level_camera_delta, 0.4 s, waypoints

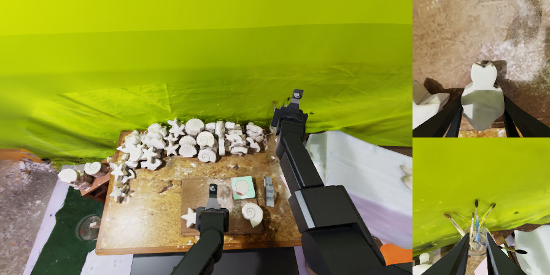R 299 542 426, 32 47 82, 94 -10 -32, 21. L 16 702 83, 2 98 21, 100 -1 -6, 47. Base. Camera 727, -1 87 50, 100 1 0

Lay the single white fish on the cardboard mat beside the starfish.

R500499500502500500499 L499500500500499499461 B500500501
